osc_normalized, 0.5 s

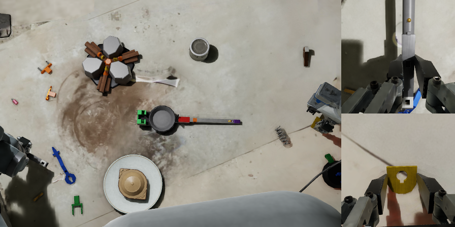R 270 -462 14, 0 0 -100, 75 -66 0, 39. L 293 419 59, 12 13 -98, 82 -58 2, 15. Camera 117 19 1204, 20 -3 -98, -14 -99 0

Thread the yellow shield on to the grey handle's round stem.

[-0.004, 0.019, 0.275, -0.008, -0.009, 0.029, 1.00, 0.185, -0.408, 0.003, -0.242, -0.200, 0.450, 1.00]
